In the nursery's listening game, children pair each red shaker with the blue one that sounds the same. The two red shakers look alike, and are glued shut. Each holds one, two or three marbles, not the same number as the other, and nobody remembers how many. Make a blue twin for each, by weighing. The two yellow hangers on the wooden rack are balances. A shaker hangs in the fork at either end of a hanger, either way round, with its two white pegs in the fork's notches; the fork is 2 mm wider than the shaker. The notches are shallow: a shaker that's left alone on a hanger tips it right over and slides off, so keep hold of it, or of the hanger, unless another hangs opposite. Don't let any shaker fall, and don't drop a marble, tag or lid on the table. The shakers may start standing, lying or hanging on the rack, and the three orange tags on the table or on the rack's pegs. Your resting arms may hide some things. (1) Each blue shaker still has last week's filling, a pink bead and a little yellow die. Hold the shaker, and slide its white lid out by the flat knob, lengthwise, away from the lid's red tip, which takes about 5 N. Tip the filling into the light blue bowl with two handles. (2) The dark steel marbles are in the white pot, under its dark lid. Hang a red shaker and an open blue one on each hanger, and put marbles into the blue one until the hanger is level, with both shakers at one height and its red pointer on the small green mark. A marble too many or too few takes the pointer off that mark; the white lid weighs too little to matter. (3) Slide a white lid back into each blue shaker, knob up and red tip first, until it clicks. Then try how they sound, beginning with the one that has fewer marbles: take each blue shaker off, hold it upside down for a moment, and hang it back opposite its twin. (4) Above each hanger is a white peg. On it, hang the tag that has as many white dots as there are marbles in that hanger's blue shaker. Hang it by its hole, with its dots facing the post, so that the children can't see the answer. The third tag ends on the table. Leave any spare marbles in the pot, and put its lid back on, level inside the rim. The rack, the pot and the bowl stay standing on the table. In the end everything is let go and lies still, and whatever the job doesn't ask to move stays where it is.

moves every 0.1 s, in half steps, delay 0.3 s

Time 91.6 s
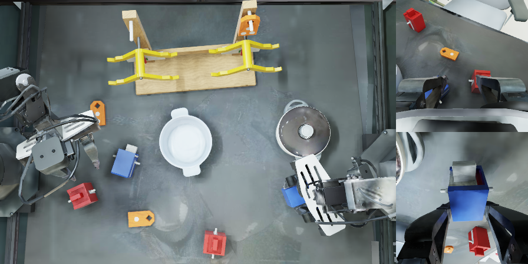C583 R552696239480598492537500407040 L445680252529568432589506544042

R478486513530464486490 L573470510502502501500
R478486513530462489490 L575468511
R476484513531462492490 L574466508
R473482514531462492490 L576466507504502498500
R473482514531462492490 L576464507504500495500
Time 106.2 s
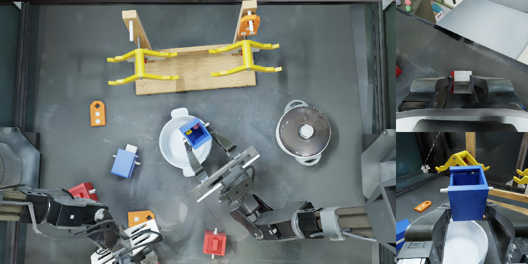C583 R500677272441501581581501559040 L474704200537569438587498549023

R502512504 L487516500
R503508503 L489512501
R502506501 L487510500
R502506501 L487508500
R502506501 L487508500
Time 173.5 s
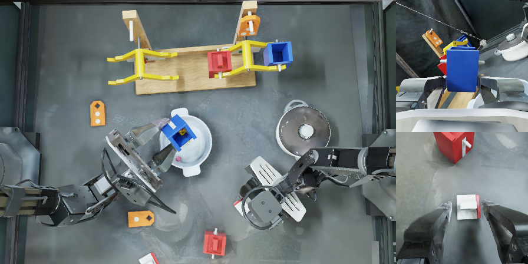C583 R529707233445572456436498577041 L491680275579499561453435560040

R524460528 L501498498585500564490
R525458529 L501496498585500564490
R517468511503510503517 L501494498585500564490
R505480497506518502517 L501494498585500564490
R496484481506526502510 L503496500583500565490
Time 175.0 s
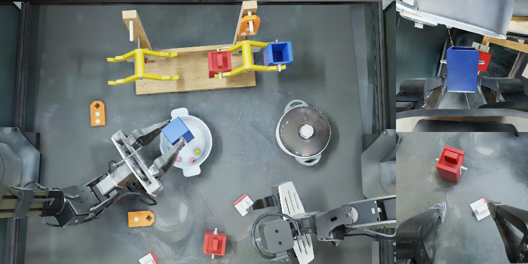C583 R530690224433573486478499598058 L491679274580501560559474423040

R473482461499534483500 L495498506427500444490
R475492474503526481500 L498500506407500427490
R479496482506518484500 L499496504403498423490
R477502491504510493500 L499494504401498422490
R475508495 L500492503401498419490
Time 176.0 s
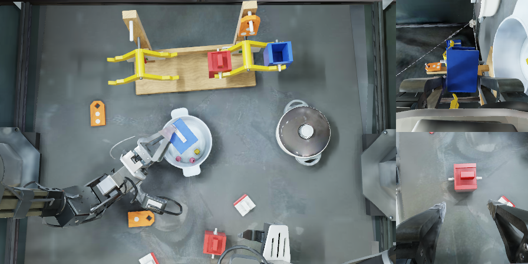C583 R523689211445583507511499599058 L491682275580501560497400505040

R486486501 L491470513474498515490
R486486501 L486466520470500517490
R486488501 L482468524466502518490
R486488501 L478466526464504514490
R486488501 L474466525464506511490
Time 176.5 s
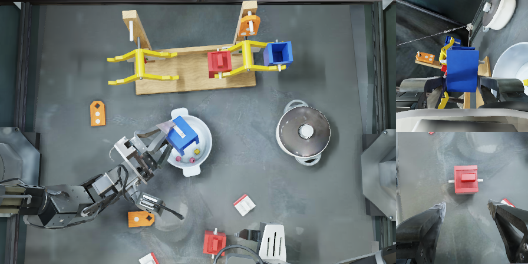C583 R522690211445583507511499599058 L491678275580512559491406532040

R486488501 L470464527465508507490
R486488501 L468462528465508504490
R489490504 L464460530466510500490
R493494502 L464458530469510497490
R496496502 L462458533471510494490
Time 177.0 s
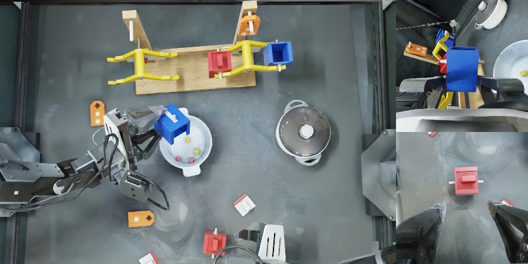C583 R521690211445583507512500599058 L486670280579537548505417556040

R497496500 L461464530472508492490
L473476519481506494490
L477482515485504493490
L478484513485506493490
L477484517485504493490
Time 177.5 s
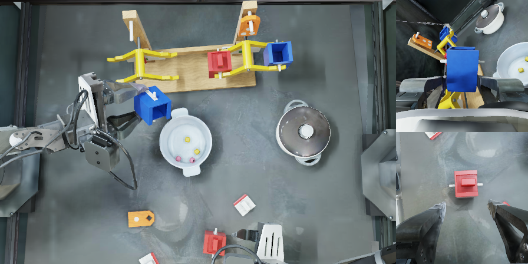C583 R520689211444583507512500599058 L478662287583544534508430571040

L481488516490502494490
L485494511491502495490
L488494508491504495490
L487494510491502495490
L488494511492500494490
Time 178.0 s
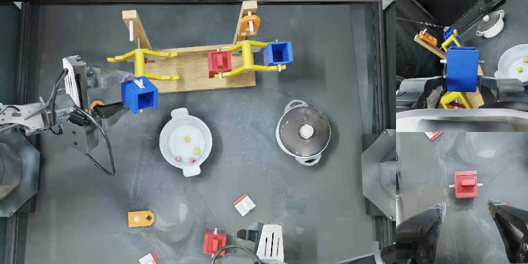C583 R520689211444582507512500599058 L474659290586543527509436576040

L489494509492502494490
L491492508491502495490
L491496508493500496490
L495496503495500496490
hold
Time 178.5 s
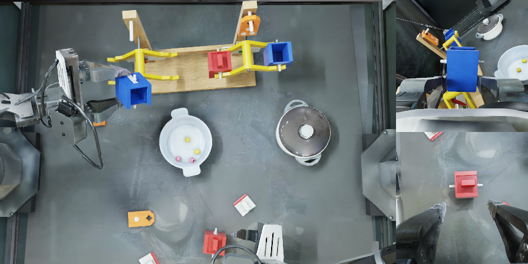C583 R520689212444582507512500599058 L471658292588542523509438578040

hold
hold
hold
hold
hold
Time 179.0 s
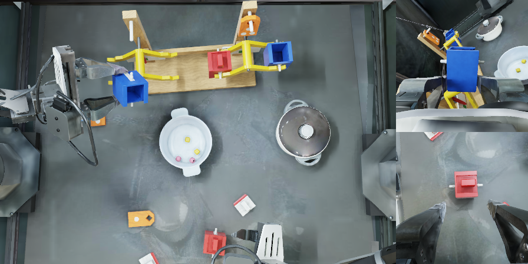C583 R520689212444582507512500599058 L470657293588541522508439579040

hold
hold
L488500511493502496490
L476498519487504491490
L467502530483506486490
L468506528480508483490
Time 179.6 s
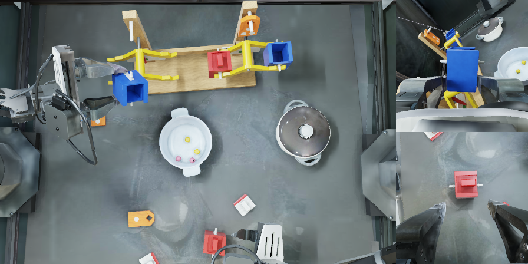C583 R520689212444582507512500599058 L470657293589541521508441580040

L471514525477508481490
L471520522474508478490
L472524521472508471490
L473524519472506468490
L482516511480504478490
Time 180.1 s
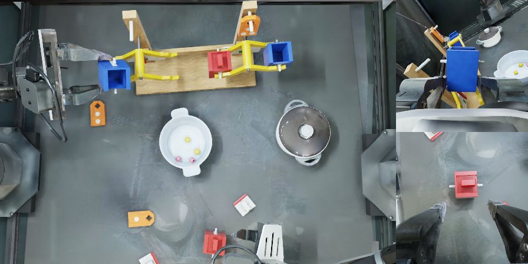C583 R520689212444582507512500599058 L463658299594533512506450586040

L485514508483502477490
L488518505481502476490
L485518508481500476490
L486516507483498477490
L489514504487498481490
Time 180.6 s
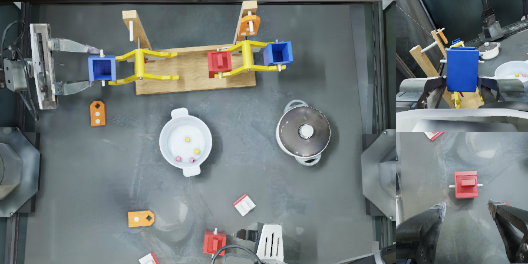C583 R520689212444582507512500599058 L458663302599516505502463593040

L490514502487498484490
L492510501489498485490
L492512501489498485490
L490512499490498487490
L493508499492498491490
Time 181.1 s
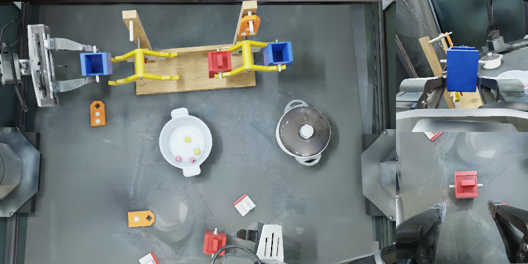C583 R520689212444582507512500599058 L456666304600502505496473596040

L495504496495500496490
L501502493
L501504493
L499504492
L499502492
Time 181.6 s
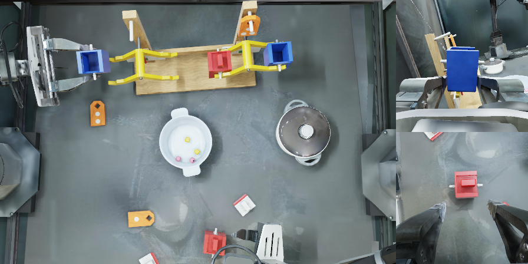C583 R520689212444582507512500599058 L454667305600496507492477597040

L499502492
L501502493
L501502493
L501502493
L501502493
L501502493
L501502493
L500502497
L500502497
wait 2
R489512501
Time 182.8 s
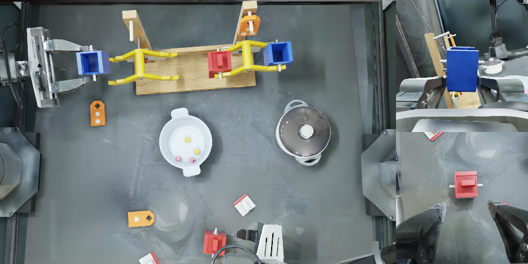C583 R520689212444582507512500599058 L454667305600496507492478597040

R479524503
R475532505
R475530502502502501500
R480524502
R484518500
R486514498
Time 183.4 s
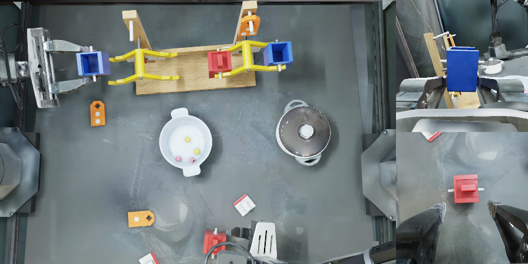C583 R517692212444582507512500599058 L454668305600496506493478597040

R489514501
R489514501
R493508499
R493508502
R492510501
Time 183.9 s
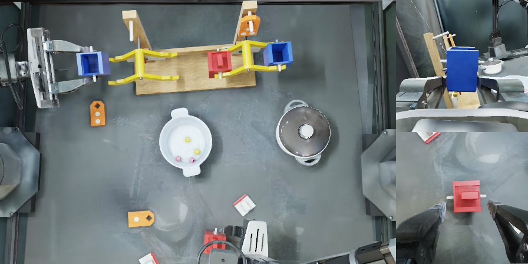C583 R514697212444582508513499599058 L454668305600496506493478597040

R492512501
R494506500
hold
hold
hold
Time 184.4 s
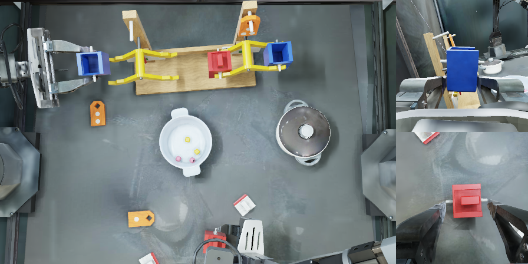C583 R512699213444582508513499599058 L454668305600496506493478597040

R498500499500502500460
R500502500500500500460
R501502498500500500460
R500500497500500500460
R503502500500500500460
R500502500500500500460
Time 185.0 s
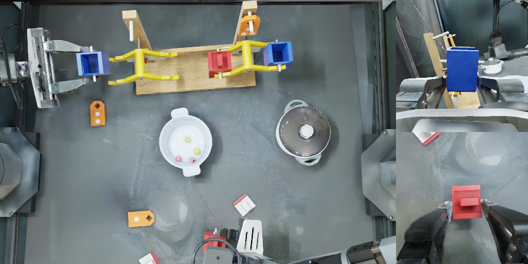C583 R512699213444582508513499599040 L454668305600496506493478597040

hold
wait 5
R502494501
R502486501
R503474500
R502460501
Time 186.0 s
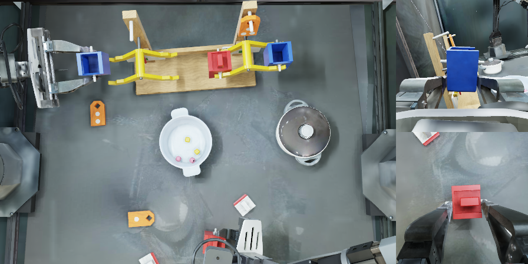C583 R512699213443582508513499599040 L454668305600496506493478597040

R498448499
R494438495
R493444499503498500490
R495456503508498494490
R489456522512498489490
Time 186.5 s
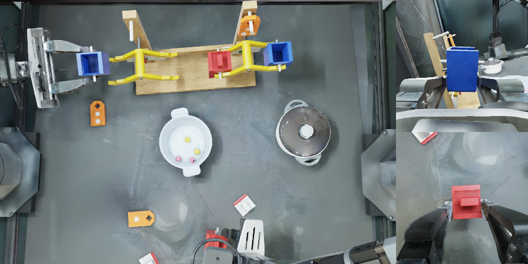C583 R513696214446583510513497599040 L454668305600496506493478597040

R484452541512496486490
R479450556508498488490
R475448563505500491490
R475446563501500496490
R475442560500498497490
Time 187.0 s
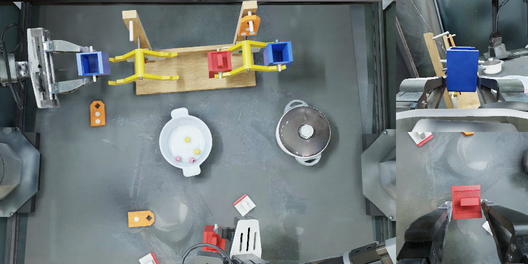C583 R512690216452586515509488599040 L454668305600496506493478597040

R477440562
R475440563497496503490
R477440562496496505490
R475440563496496505490
R478442563498496506490
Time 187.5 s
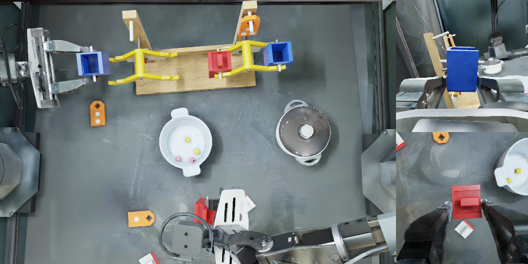C583 R507683233460590517506484598040 L454668305600496506493478597040

R478442563496496507490
R478440563497496510490
R478438563498496512490
R480440564499496510490
R480440564498496512490
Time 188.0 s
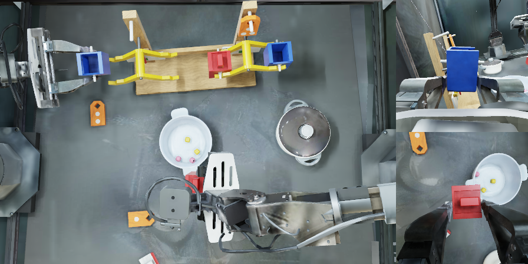C583 R503677246460590515502484599040 L454668305600496506493478597040

R481440565500496513490
R482442568500498513490
R481440565501496514490
R481440565501496514490
R483444567502496513490
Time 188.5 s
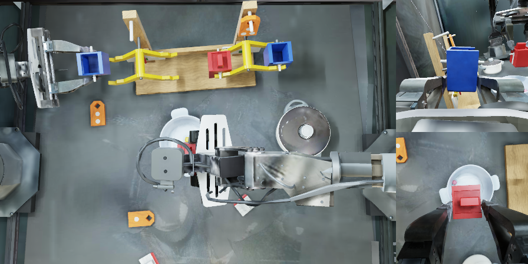C583 R500671261458590514499484599040 L454668305600496506493478597040

R481446565504496514490
R483452567504496514490
R483458567504494511490
R483460570504496511490
R483462570504496511490
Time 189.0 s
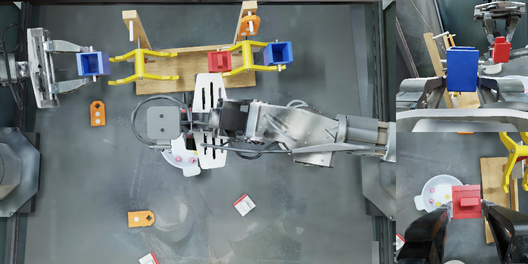C583 R496663278452586515497481598040 L454668305600496506493478597040

R483464564505496512490
R483468557505496512490
R485468545504496511490
R487472537504498508490
R488472529504498508490
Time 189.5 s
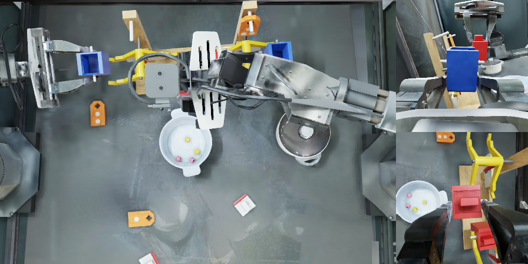C583 R494658294447583517494477597040 L454668305600496506493478597040

R489474522504496508490
R492476519502498507490
R491476516501498508490
R492476512501498508490
R492484506500498506490
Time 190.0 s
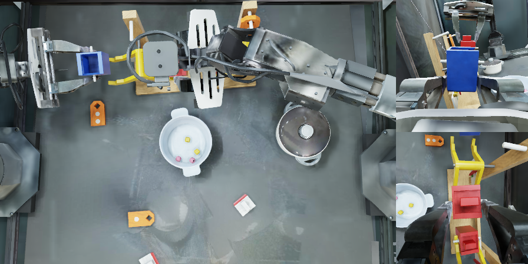C583 R493657301445582518493474596040 L454668305600496506493478597040

R492488501500500506490
R491492498500500506490
R494490498502498507490
R497490497
R498490496
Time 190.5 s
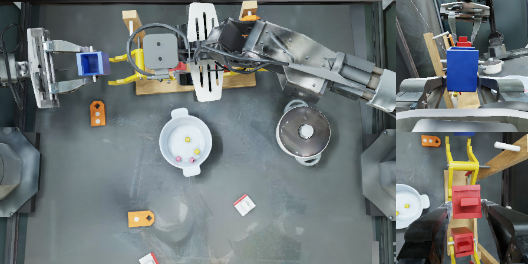C583 R492657304444581518493474596040 L454668305600496506493478597040

R498488496
R500488494
R500488494
R498488496
R500486494
R500486494
R500488494
R500488494
R500488494
R498486496
R500486497
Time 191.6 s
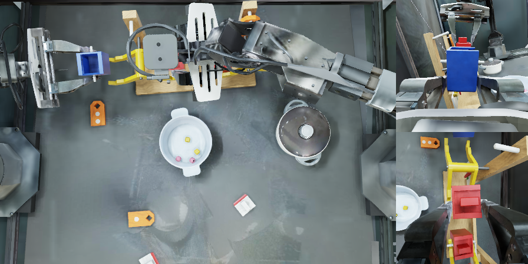C583 R492657304443580518493473596040 L454668305600496506493478597040

R500486500
R500486500
R500486500
R500486500
R500486500
R500486500
R500488500
R500492500
R500496500
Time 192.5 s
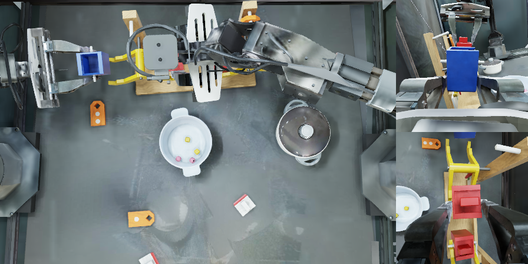C583 R491657304443580518493474596040 L454668305600496506493478597040

hold
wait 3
R502506501 L503506503497500497490
R502516501 L505512504491498495490
R500522500 L504518501493498496490
R502522501 L504520498
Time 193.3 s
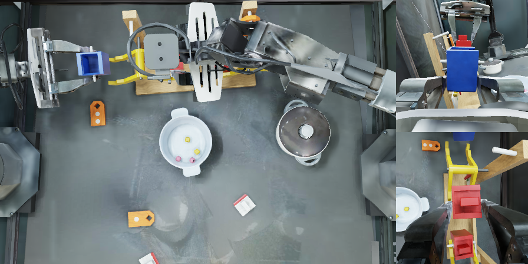C583 R491656304442579518493473596040 L454668305600496506493478597040

R502518501 L504516495
R502520501 L502514494
R502522501 L504514493
R500522503 L504514493
R502520501 L502508488
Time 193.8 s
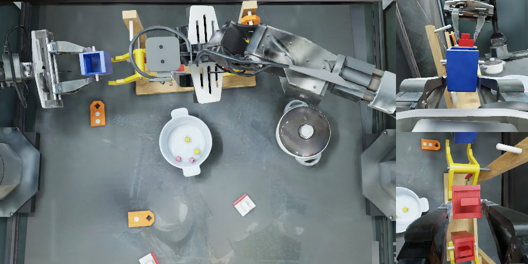C583 R491658304441579518493473596040 L454671305600494508491481598040

R502516501 L503504484
R503516503 L503502487
R502514501 L503502490
R503514503 L502500494
R502514501 L501500493
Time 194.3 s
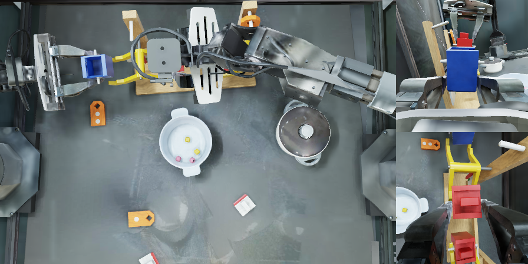C583 R491660304441578518493472596040 L455673304599494508491481598040

R502514501 L501500493
R502514501 L502500494
R502514501 L502500494
R502514501 L502500494
R502514501 L502500494
R500512503 L502500494
R500510500 L502500494
R500508500 L501500496
R500510500
R500510500
R500510500
R500508500
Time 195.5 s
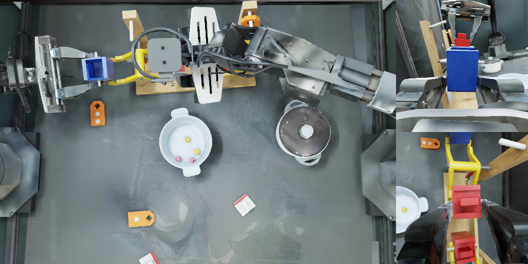C583 R492660304441579518493473596040 L455673303600494508491482598040

R500508500
R500506500
hold
hold
hold
R500504497493502499490
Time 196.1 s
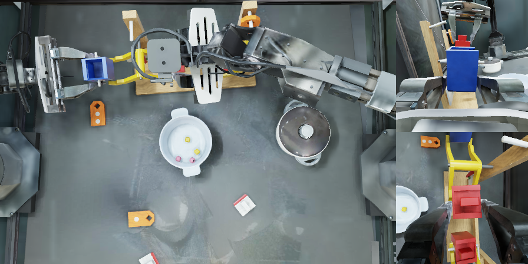C583 R492661304442579518493473596040 L455673303600494508491482598040

R500506494488502498490
R498506499486502498490
R494500500487500500490
R492500501487498502490
R490498502487498502490
R492498504487500502490
R490498502489500501490
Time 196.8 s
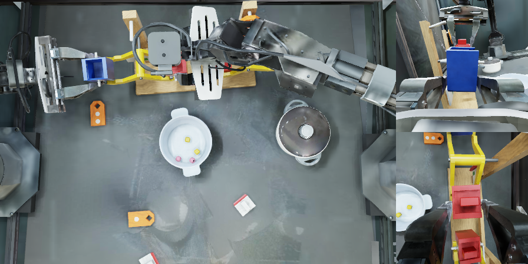C583 R493664304444582512494482598040 L455673303600494508491482598040

R490502502489498501490
R490500505487498502490
R490504505487500502490
R490502505487500502490
R492504504490500502490
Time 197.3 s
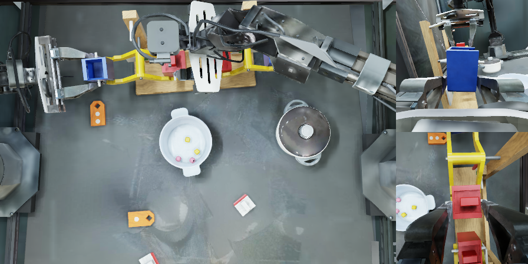C583 R492666306444583504494491599040 L455673303600494508491482598040

R492504504493500502490
R492504501
R493502502
R494500500
R494504500
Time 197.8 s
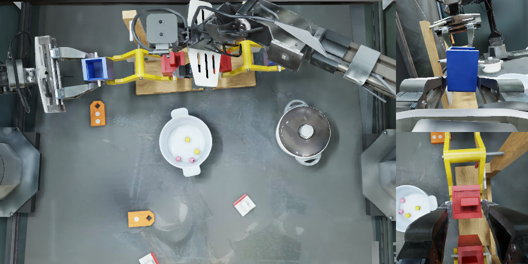C583 R492670306445583498494499600040 L455673303600494508491482598040

R497508500
R498510499
R498504499
hold
hold
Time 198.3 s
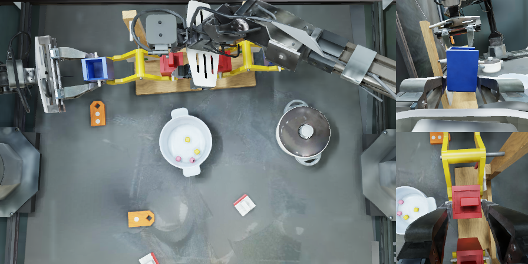C583 R491672307444583498494499600040 L455673303600494508491482598040

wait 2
L501504496
L501504496498500499490
L501508496493502499490
L501510498488502498490
L501512498486500498490
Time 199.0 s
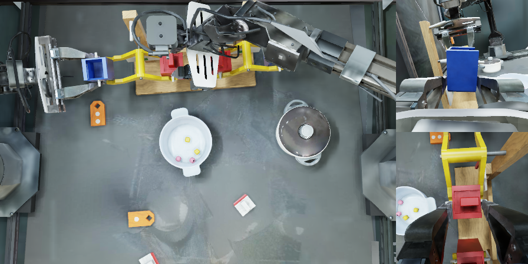C583 R491672307444583497494499600040 L455673303600494508491481598040

L501514498483500499490
L501516498483502499490
L501518498483502499490
L500518500483502499490
L502518501483502499490
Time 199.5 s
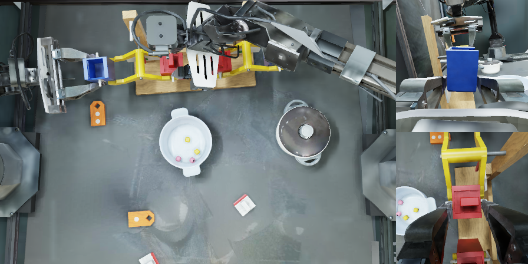C583 R491672307444583497494499600040 L455675303599493508491489599040

L502518501484502500490
L502518501487500500490
L503518503492500501490
L505516504
L510510503
